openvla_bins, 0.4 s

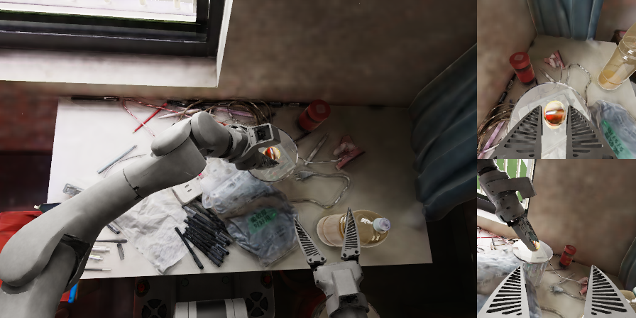R 202 141 789, -11 -82 56, 97 -21 -12, 119. L 90 -14 889, 52 9 85, 19 96 -22, 47. Camera 1020, 15 -24 -96

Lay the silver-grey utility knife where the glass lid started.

128 128 128 128 128 128 253 128 128 128 129 129 128 126
